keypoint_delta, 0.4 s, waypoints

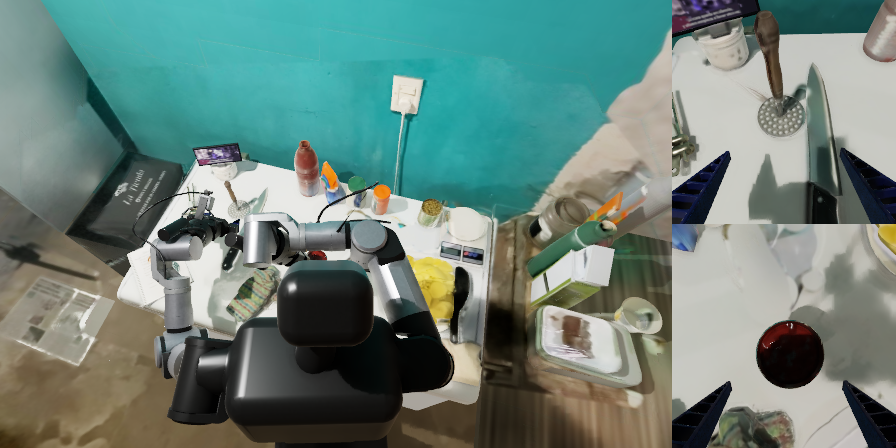R -92 1024 467, 37 89 28, 61 0 -80, 102. L -381 1066 646, 19 60 78, 97 1 -24, 103. Camera 1167, 0 87 50, 100 0 0

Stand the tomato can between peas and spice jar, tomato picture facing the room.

R525554513499500505504501497
